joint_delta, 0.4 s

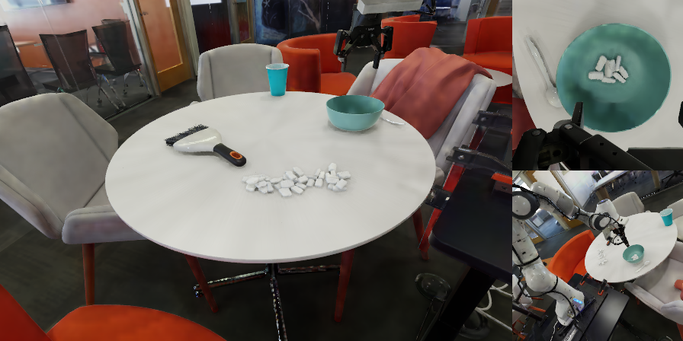R joints -8 21 -7 -130 2 152 24, 519 -138 172, 0 0 -100, 67 74 0, 88. Camera 184 625 371, 60 -58 -55, -73 -68 -7

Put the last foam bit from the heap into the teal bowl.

R499503500504501501499499
